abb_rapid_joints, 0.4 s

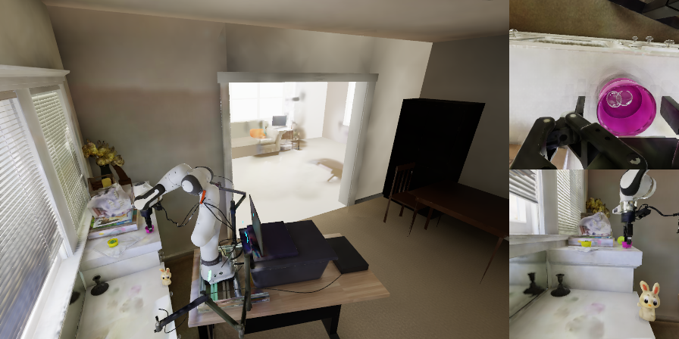R joints -28 -9 -3 -136 -2 127 -49, 402 -247 26, -2 -1 -100, -34 94 0, 81. Camera -70 1235 1011, -16 -91 -37, -98 18 0
MoveAbsJ [-27.9,-9.3,-3.2,-136.4,-2.1,127.0,-49.1], vmax, fine, tool0;
g_MoveTo 81.2;

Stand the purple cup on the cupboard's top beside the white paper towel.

MoveAbsJ [-27.7,-13.2,-3.0,-131.5,-2.2,118.1,-48.9], vmax, fine, tool0;
g_MoveTo 81.1;
